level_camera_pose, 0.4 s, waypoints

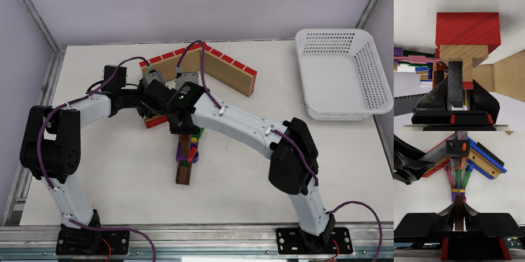R -53 788 463, 5 84 55, 100 -1 -7, 22. L -140 863 590, 79 50 35, -40 0 92, 22. Camera 929, -3 87 50, 100 3 0
R487697366505584555600499493022 L465716397579550535460500592022

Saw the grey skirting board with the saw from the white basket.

R486699377506580560600499491000 L465716398579550535459500591000
